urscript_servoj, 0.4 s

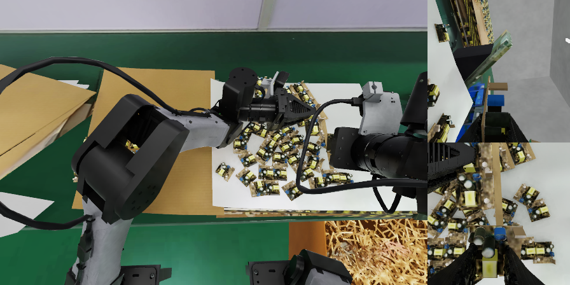R joints -20 53 59 -60 -6 -10, 235 -273 166, 58 -9 -81, -15 -99 1, 23. L joints -40 128 80 46 54 -79, 341 -255 129, -8 -100 -1, -16 0 99, 16. Camera 45 -18 523, 49 -2 -87, -3 -100 1
servoj([-0.3481, 0.9329, 1.0375, -1.0450, -0.1097, -0.1694]) # right
rq_move(192) # right
servoj([-0.6971, 2.2263, 1.3882, 0.8082, 0.9505, -1.3789]) # left
rq_move(212) # left

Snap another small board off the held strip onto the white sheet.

servoj([-0.5106, 1.2422, 1.2355, -1.1449, -0.1585, -0.3333]) # right
rq_move(255) # right
servoj([-0.6971, 2.2263, 1.3882, 0.8082, 0.9505, -1.3821]) # left
rq_move(255) # left
